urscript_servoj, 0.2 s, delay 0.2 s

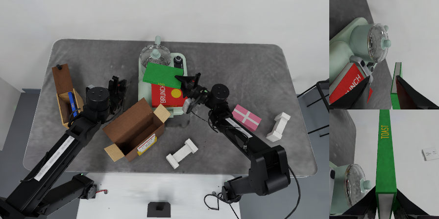R joints 18 91 52 37 -36 -80, 423 -59 267, 61 79 -7, 21 -7 98, 15. L joints -27 68 61 -16 -7 -86, 371 147 291, 87 -27 -42, 36 -24 90, 28. Camera 4 11 941, 39 -3 -92, 2 -100 4
servoj([0.3067, 1.5832, 0.9134, 0.6503, -0.6361, -1.3897]) # right
rq_move(211) # right
servoj([-0.4716, 1.1955, 1.0630, -0.2782, -0.1300, -1.5097]) # left
rq_move(171) # left

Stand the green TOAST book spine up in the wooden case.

servoj([0.7544, 1.6852, 1.1853, 0.3617, 0.1572, -1.1729]) # right
rq_move(255) # right
servoj([-0.4715, 1.1836, 1.0517, -0.2518, -0.1295, -1.5202]) # left
rq_move(169) # left
